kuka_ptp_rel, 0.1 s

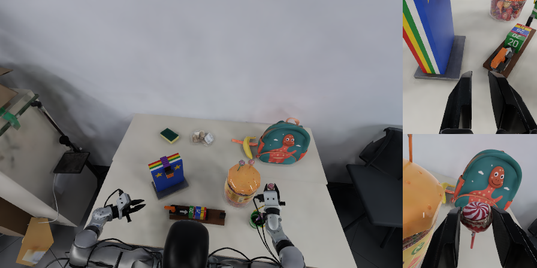R joints -29 -115 58 -18 83 -37 -24, 336 -320 226, 99 -9 -7, -6 -93 36, 26. L joints -50 106 -88 3 -91 -40 -56, 250 228 127, 52 -78 -36, -83 -56 3, 15. Camera -78 -38 1030, 64 3 -77, 8 -100 3

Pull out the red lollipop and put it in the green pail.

R: PTP_REL {A1 1.45, A2 -0.02, A3 2.37, A4 -2.85, A5 -2.42, A6 -3.45, A7 -4.32}
R: GRIP(24.0)
L: GRIP(14.9)
